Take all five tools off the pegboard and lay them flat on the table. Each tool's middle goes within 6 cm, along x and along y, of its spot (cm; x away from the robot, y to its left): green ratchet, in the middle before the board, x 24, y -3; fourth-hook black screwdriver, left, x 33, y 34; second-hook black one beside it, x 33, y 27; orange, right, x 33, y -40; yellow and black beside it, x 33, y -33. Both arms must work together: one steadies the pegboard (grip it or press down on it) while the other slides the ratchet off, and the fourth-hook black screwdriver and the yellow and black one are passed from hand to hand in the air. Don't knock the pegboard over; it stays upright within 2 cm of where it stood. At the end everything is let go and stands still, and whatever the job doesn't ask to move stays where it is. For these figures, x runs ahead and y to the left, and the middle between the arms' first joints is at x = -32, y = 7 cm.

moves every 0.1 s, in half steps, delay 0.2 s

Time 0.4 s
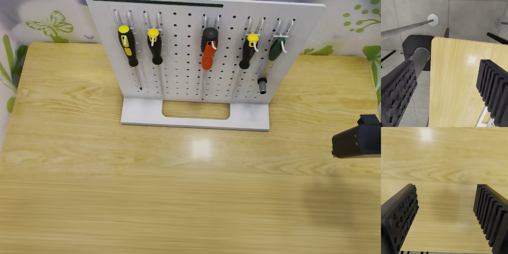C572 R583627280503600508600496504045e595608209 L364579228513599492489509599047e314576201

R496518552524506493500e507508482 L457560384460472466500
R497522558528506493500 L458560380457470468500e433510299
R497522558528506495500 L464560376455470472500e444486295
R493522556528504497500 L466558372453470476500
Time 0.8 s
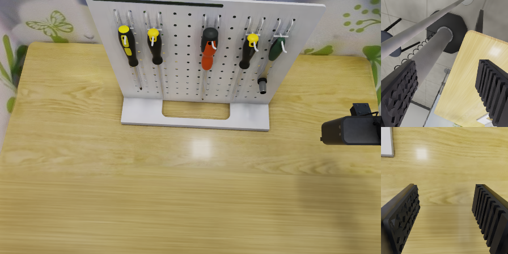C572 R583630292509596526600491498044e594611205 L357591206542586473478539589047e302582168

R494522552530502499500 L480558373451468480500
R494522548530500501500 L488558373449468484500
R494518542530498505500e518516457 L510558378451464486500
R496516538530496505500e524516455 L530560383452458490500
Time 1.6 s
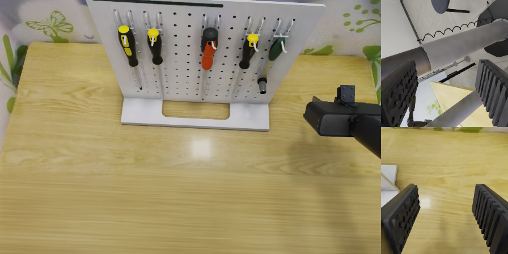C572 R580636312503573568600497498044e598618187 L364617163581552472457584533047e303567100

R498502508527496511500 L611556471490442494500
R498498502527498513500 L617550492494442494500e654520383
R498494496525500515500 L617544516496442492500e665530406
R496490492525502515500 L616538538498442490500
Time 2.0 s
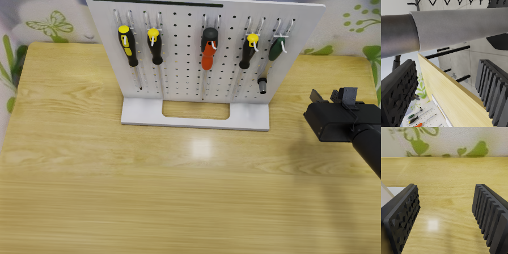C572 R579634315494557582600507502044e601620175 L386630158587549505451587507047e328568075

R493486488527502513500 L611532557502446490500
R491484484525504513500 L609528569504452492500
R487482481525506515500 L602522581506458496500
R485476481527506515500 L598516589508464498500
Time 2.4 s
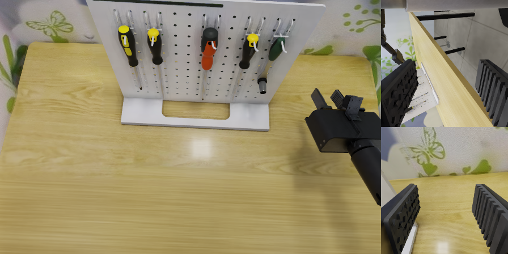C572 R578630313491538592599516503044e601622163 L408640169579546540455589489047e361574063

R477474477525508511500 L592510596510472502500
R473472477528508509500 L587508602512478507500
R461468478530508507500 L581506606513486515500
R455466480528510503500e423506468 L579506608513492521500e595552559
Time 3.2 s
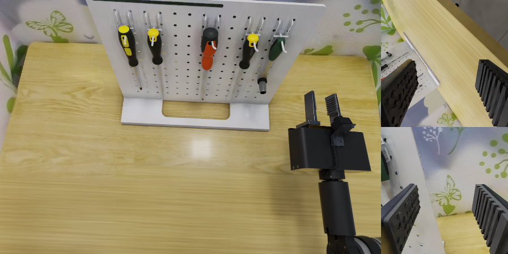C572 R564614305500493600598521501044e580624148 L442649210553555564432573494047e405593079

R436472503519506485500 L549486610522516545500e528558593
R436474505517506485500 L541484604524516545500e506556588
R448480508513504489500 L532486596528518549500
R458484508510502490500e475498521 L526484591530516545500
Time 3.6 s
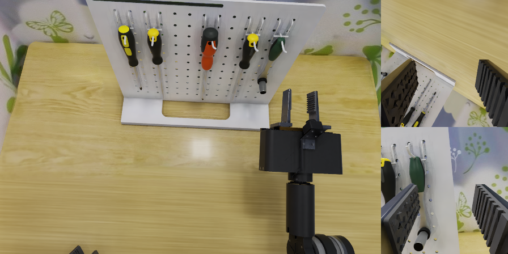C572 R551609304503479598600508499044e569624148 L453648232540563567411543513047e416604097

R470488509506502492500 L520482579530514537500e481538561
R476492507504502494500 L513482571528510533500e463540554
R480492505504502494500 L504490548521508525500
R482492505504500496500 L501492530515504515500
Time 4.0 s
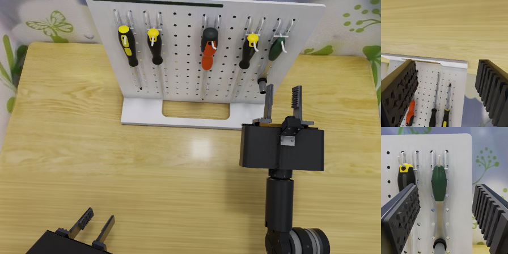C572 R544606305503473596600501497044e563623151 L457645249527558577404508528047e416610108

R490494504 L497498514508502506500
R496498502 Le484508507
hold
hold
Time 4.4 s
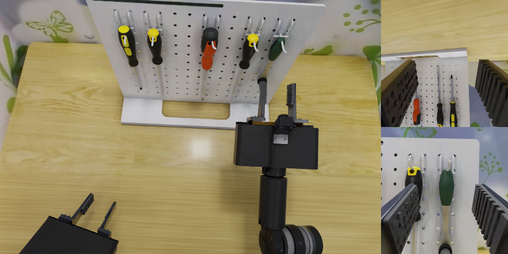C572 R542606306502472596600499497044e561623152 L457644253525554580405500530047e413613112

hold
hold
hold
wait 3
L498506510498498502500e506502510
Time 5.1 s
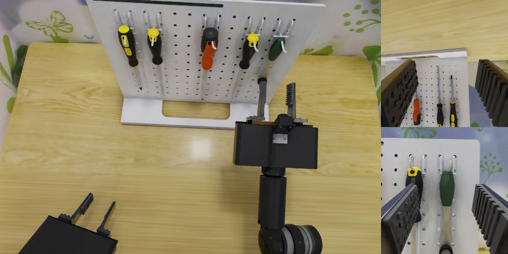C572 R542605306502471596600499497044e561623152 L456644253525554580405500530047e412614115

L492522538496498504500e512508539
L488540578496496506500e518516575
L485552609492494506500e525516611
L490548632490494506500e532512638
L501536646490496506500e535500656
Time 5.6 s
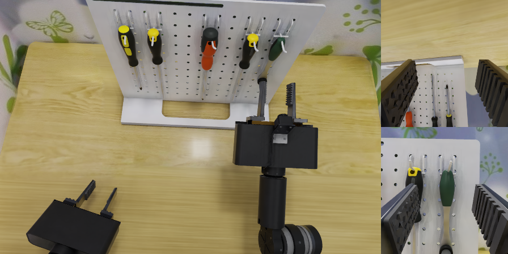C572 R542605306502471596600499497044e561623152 L454654266521559578404498528047e415616128

L517522651488498503500e536484666
L533504644488500501500e536468664
L548486630490504500500e535456652
L559472609490506498500e530448634
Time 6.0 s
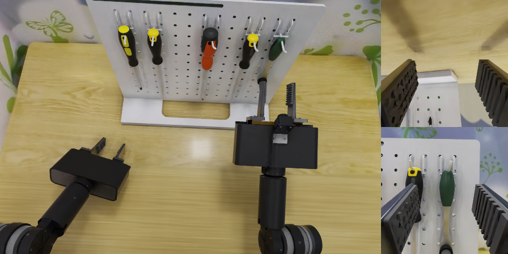C572 R542605306502471596600499497044e561623152 L456662296517568571404496526047e422614158

L560466585490508498500e525448611
L551464562494508498500e520456581
L534474536e512472545
L515486515e505488518
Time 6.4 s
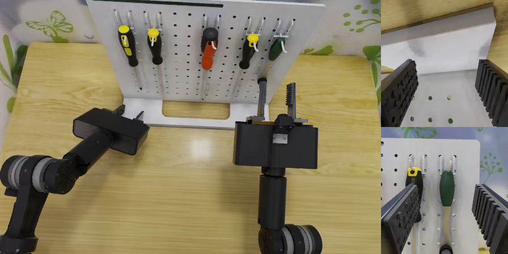C572 R542605306502471596600499497044e561623152 L467658313521573565405500531047e427605180

L504496504
hold
hold
hold
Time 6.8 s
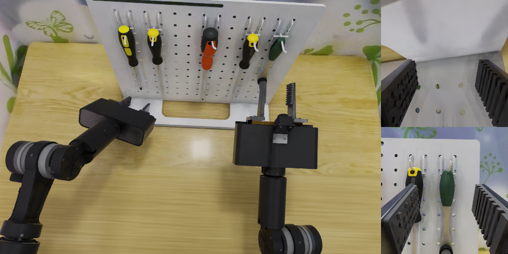C572 R542605306502471596600499497044e561623152 L469656315522573565405500532047e428603184

L494514492e500504490
L481540475e501512470
L477548469e502514466
L489532477e501508480
L496510492
hold
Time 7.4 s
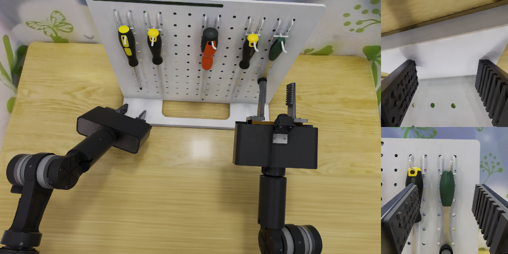C572 R542605306502471596600499497044e561623152 L466662312522572566405500531047e428605180

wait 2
R501500522492500500500
R502502544486500499500
R503498560484500501500
R505498570480500501500
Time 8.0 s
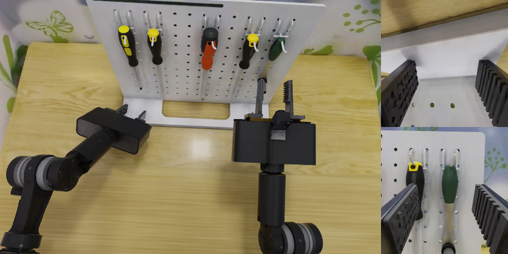C572 R542606310502477597600499498044e560623155 L466662312522572566405500531047e428605180

R503490556488500501500
R502486540
R502490534
R502492532
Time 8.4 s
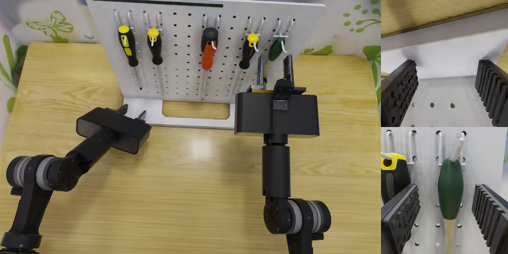C572 R542606322502486599600499498044e557622164 L466662312522572566405500531047e428605180

R501494518
R500498506
hold
hold
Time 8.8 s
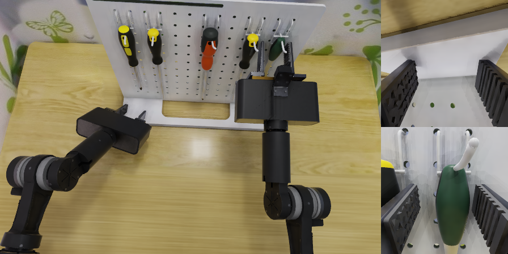C572 R542605326502486599600500498044e557621169 L466662312522572566405500531047e428605180

hold
R504500500500500500487
R508500500500500500487
R506500498500500500464
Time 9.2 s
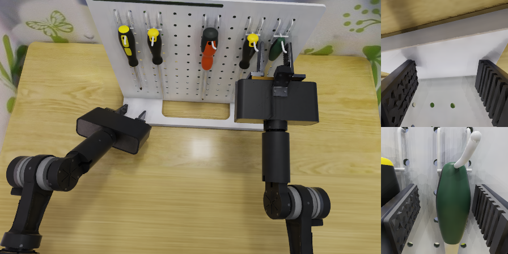C572 R542605326502486599600500498035e557621169 L466662312522572566405500531047e428605180

R502500498500500500468
R500500500500500498479
R500500500500500498478
R500500500500500500478
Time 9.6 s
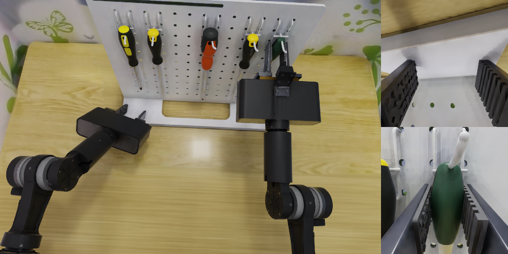C572 R543605326502487599600500498022e558622168 L466662312522572566405500531047e428605180

R500496490
R501492482
R500492468
R498494458
R498494454
R498494452
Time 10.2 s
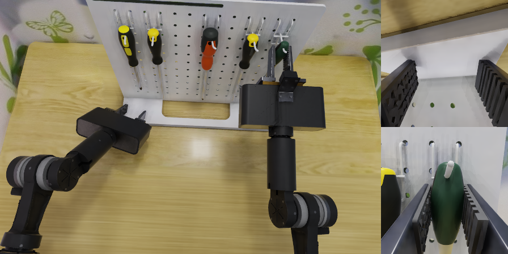C572 R544603320502486599600499498022e558622163 L466662312522572566405500531047e428605180

R476516447490492494490
R455540442481484487490
R436560455473474481490
R425574472467468476490
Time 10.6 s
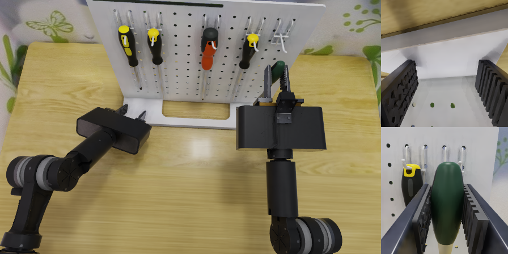C572 R538606309496494600600495504022e561623155 L466662311522572566405500531046e428605180

R425572484467466474490
R426568490465466474490
R430562491465468474490e529498561
R434558491465470476490e507494566
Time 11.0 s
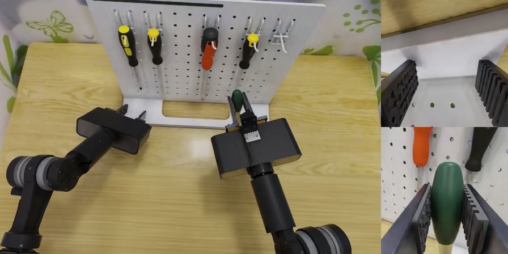C572 R522624304473525593593483532022e572624158 L466662311522572566405500531046e428605180

R445546485459476480490
R455534482457480478490
R459520480459482478490
R465516480457484478490
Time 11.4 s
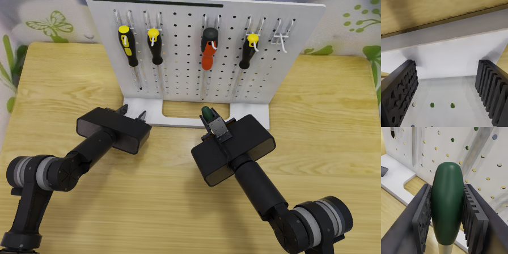C572 R510637299463558573581482556022e573622173 L466662311522572566405500531046e428605180

R467520480457482478490e473466599
R465522482459480478490e473460601
R465536484459480476490
R463550482459480476490
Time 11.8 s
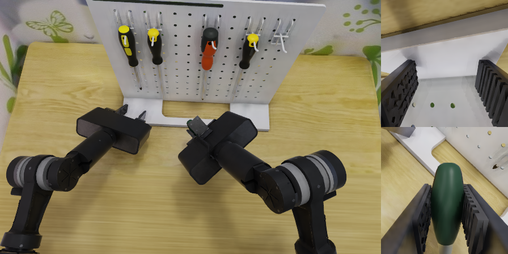C572 R504644293468585543570491571022e566616191 L466662311522572566405500531046e428605180

R471558487471486485490
R478564495480490491490
R490550498490496494490
R496532498
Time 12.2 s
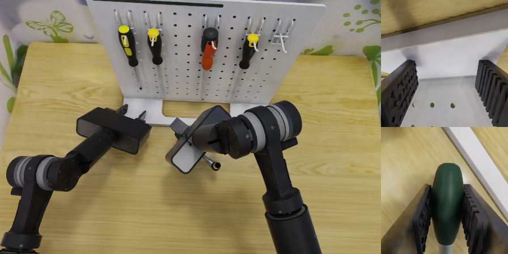C572 R499658289476596518561500580022e560609204 L466662311522572566405500531046e428605180

R498526498e512502501
R500526498e514502503
R504516500
R502504500
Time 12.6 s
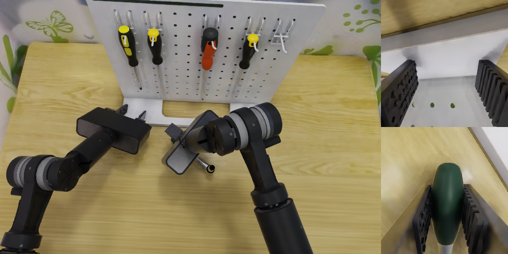C572 R497664289477596517560500580022e559609205 L466662311522572566405500531046e428605180

hold
hold
R500500500500498500520
R500500500500498500520
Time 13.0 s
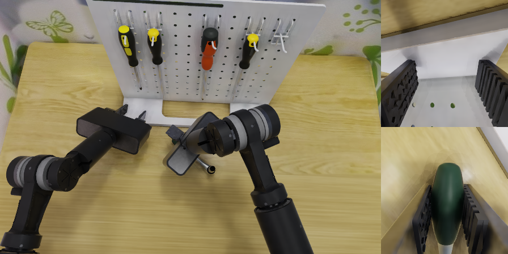C572 R497664289477596517560500580022e560609205 L466662311522572566405500531046e428605180

R502500500500500500513
hold
hold
hold
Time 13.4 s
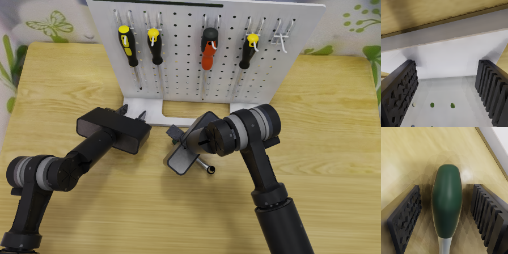C572 R497664289477596517560500580042e560609204 L466662311522572566405500531046e428605180

R504480498502502500500
R508460496
R514432503516516499500
R522410509528530497500
R520418507534532498510
R516430511538536498510
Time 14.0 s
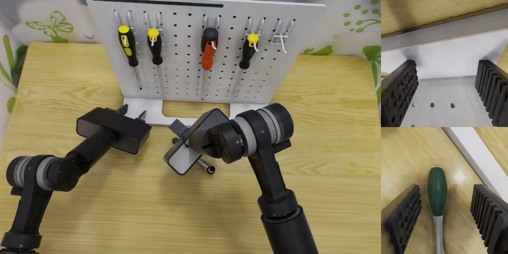C572 R501650290481593531570491571042e561611201 L466662311522572566405500531046e428605180

R514440509540536498500
R510448508540534500500e500516460
R508454506538534502500e502514464
R510456510540532502500
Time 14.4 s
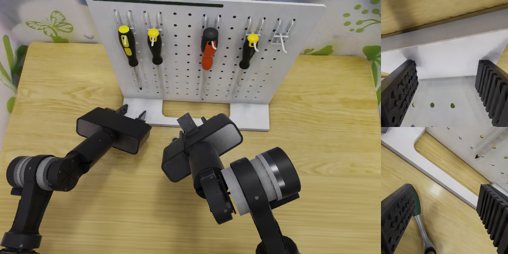C572 R505636294496579561587472542052e560615192 L466662311522572566405500531046e428605180

R504460510542530506500
R502464510542528506500
R500464510544524508500e503506476
R498466510545520512500e513506487
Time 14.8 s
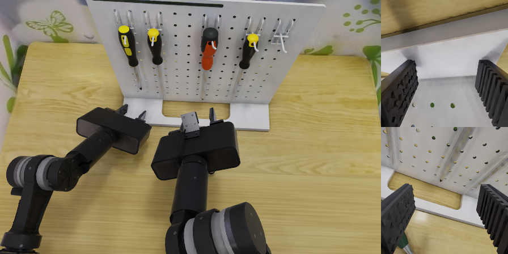C572 R508626298513555583594466508052e559617184 L466662311522572566405500531046e428605180

R497462514549512514500
R501464516549506516500
R503468516547498516500
R505466518547490516500
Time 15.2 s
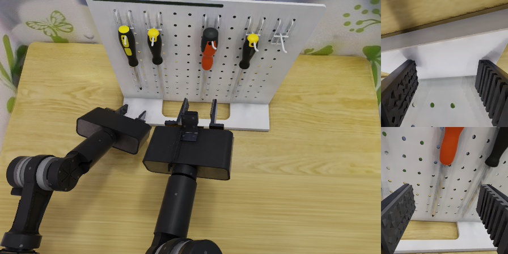C572 R508616302518522596597481486052e562618180 L466662311522572566405500531046e428605180

R509470516539484514500e573504521
R511474515533480512500e575498528
R509480512524486507500
R508490508512492503500
